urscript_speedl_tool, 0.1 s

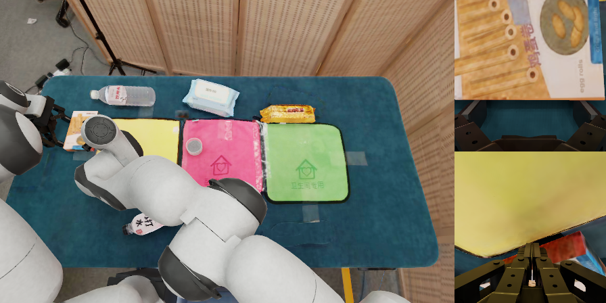R -453 825 386, -46 82 34, -58 1 -82, 1. L -573 836 404, 29 96 0, -3 1 -100, 85. Camera 850, 0 93 37, 100 0 0

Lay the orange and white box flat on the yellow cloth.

speedl(in_tool([-0.017, 0.002, -0.025, 0.00, 0.00, 0.00]), a=5) # right
rq_move(254) # right
speedl(in_tool([0.010, 0.000, -0.023, -0.03, 0.04, -0.02]), a=5) # left
rq_move(0) # left
